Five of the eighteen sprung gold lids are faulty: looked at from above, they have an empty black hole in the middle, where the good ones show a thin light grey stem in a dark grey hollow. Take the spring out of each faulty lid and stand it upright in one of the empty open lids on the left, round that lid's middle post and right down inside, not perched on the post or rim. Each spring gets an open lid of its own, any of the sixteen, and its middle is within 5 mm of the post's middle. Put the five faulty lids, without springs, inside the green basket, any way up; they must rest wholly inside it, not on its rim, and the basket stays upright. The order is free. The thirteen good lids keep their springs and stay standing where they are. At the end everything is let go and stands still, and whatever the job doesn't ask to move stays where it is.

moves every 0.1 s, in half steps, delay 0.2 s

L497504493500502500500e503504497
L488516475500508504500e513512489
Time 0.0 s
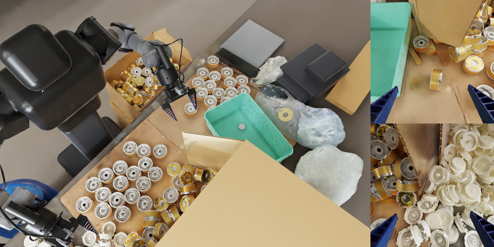C563 R409770261570561464455499411104e306740318 L497770397544559432416501446103e423743488

L473532448501516508500e526522474
L459544424502522510500e539530463
L443552404504530511500e547534451
L426556394506538510500e554534442
L413556388510544509500e559532431
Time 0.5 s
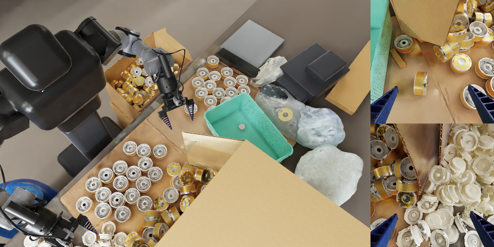C563 R409770261570561464455499411104e306740318 L489778383528563428408496460103e430747481

L402558395513548506500e561528426
L400554404515550500500e560520424
L400554421518548497500e556512424
L410546437519546494500e553506427
L424542455518544491500e544502433
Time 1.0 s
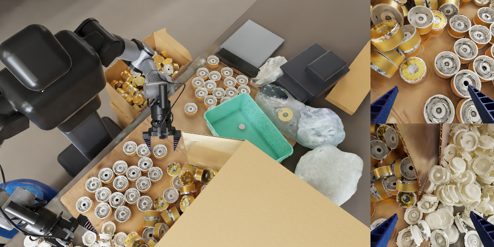C563 R409770261570561464455499411104e306740318 L465793357496573432400495501103e444753464

L441536472515536490500e534498446
L457530485514526492500e525496460
L477518492509516494500e516496474
L494506496503506497500e507498491
hold
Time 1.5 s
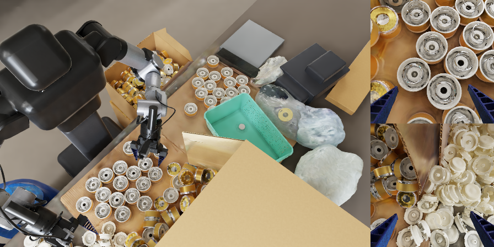C563 R409770261570561464455499411104e306740318 L451801350484582445404500529103e453753452

hold
hold
hold
L484498515500500500460
L468496528500500500460
L472512522500500500461
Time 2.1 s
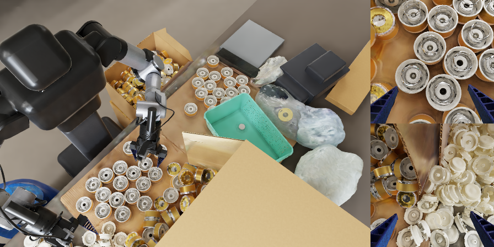C563 R409770261570561464455499411104e306740318 L450801351484582445404501529090e453753451

L490524506500500500480
L498528501501500502491
L498528501
L498534501
L496542501
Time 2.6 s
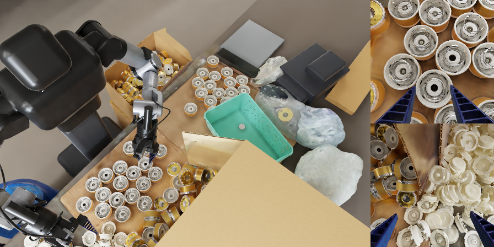C563 R409770261570561464455499411104e306740318 L447806354484582445404501529051e450754455

L499532503
L497520503
L498508501500500500460
L498504501500500500460
L499500498500500500462
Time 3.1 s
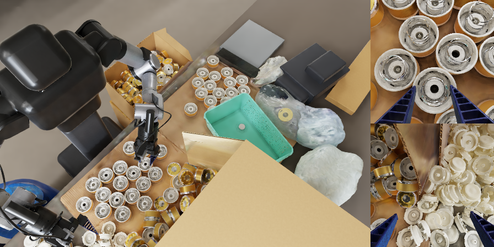C563 R409770261570561464455499411104e306740318 L447812354484582445404501529038e448755455

L497500499500500500462
L498500501500500500462
L498494501
L498488501
L502476499
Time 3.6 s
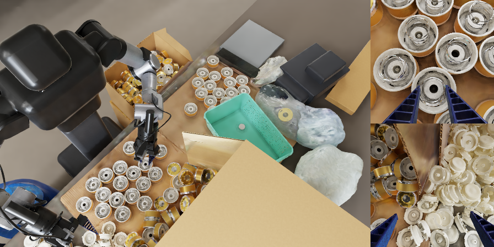C563 R409770261570561464455499411104e306740318 L446812354484582446404501529038e448755455

L501464497
L500448496
L499438498
L518434534497494499490
L534436570497488499490
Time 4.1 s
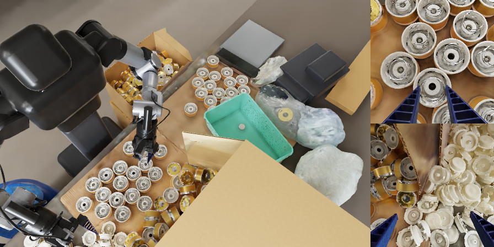C563 R409770261570561464455499411104e306740318 L446802354484583446404500529038e450753458

L542440589500484500490
L538438586500484500490
L539438588499484498490
L539438588499484498490
L524464551500490500490
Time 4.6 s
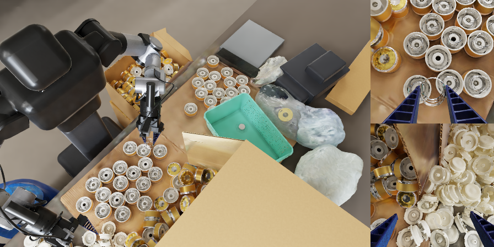C563 R409770261570561464455499411104e306740318 L456786375491582444401500516038e452744472

L510488515
hold
hold
hold
hold
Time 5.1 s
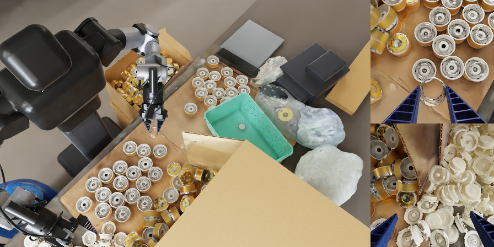C563 R409770261570561464455499411104e306740318 L459781381493582443401500512038e447739482

L521508505498486501490e484502508
L578526527494456507490e454506525
L643554579493420509490e416504544
L685580653500396506490e392496554
L673586720507394502490e386484549
L632572740510408498490e396476541
L572544682510440498490e430478525
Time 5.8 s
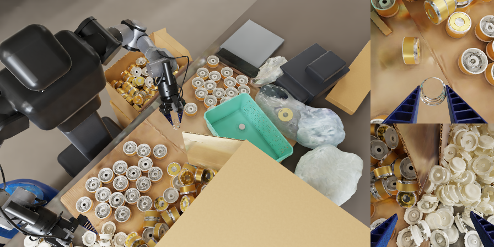C563 R409770261570561464455499411104e306740318 L494794409530581449416497445038e432738489

L525516580506476498490e471490509
L504502516
hold
hold
hold
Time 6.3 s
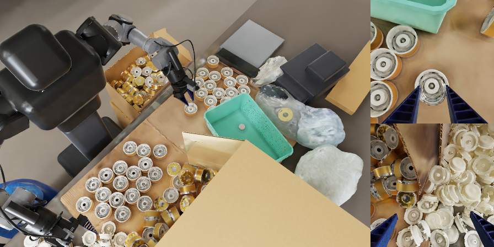C563 R409770261570561464455499411104e306740318 L503800432543582462433501425038e420736494

L503526501
L507552502
L503552503
L501538502
L500526500
L499520498
L501512497
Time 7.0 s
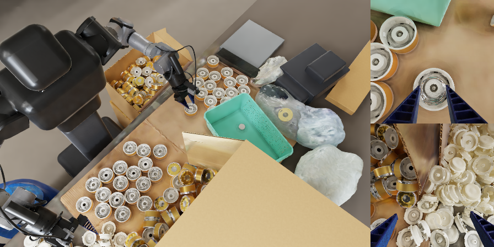C563 R409770261570561464455499411104e306740318 L504810432543582462433501425038e420739492

L499508498
L500504500500502500514
L500502500500502500513
L500500500500500500511
hold
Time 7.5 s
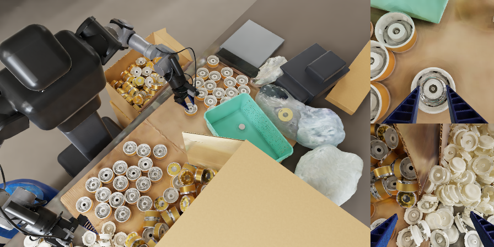C563 R409770261570561464455499411104e306740318 L504811432543582462433501426048e420740491

hold
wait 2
L500480500
L500456500
L504446499500500500463
L502450499500500500463
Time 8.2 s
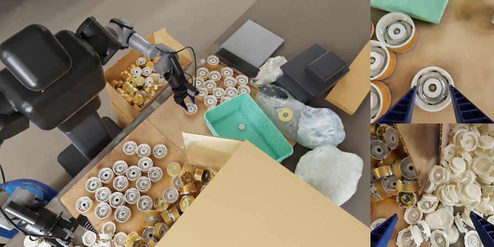C563 R409770261570561464455499411104e306740318 L504807432543582462433500425050e419738492

L478452483499506498476
L452452465499510496494
L440454457497510497500
L440454457497510499500
L464472475499506498500
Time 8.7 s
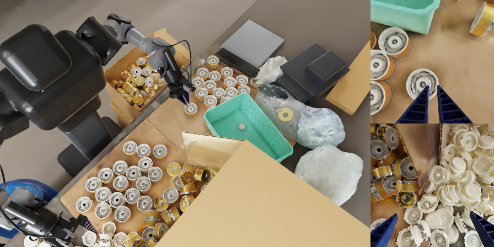C563 R409770261570561464455499411104e306740318 L496795426542581459430500429014e418735495

L491488493
hold
hold
hold
hold
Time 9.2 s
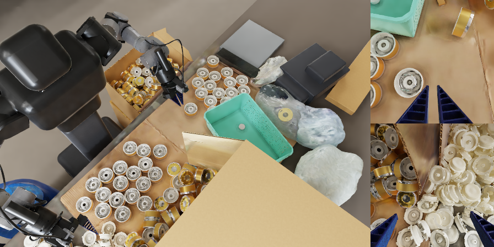C563 R409770261570561464455499411104e306740318 L491792423541581458428501430014e416734495

L498502490498502501500e506502498
L494508464496508501500e517512493
L487516430492516501500e530522484
L479520399487522501500e541530477
L468522377487528501500e550536469
L457520358487534499500e560538461
L444516352486540497500e562536456
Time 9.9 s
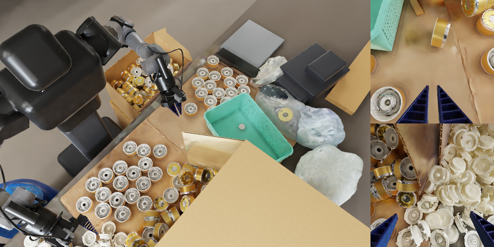C563 R409770261570561464455499411104e306740318 L487795404534577446419495442014e423739490

L430514356488542496500e563530453
L424512367490542496500e564526451
L420512379491542493500e562520450
L422512400494540491500e558514451
L425512420496536491500e551508456
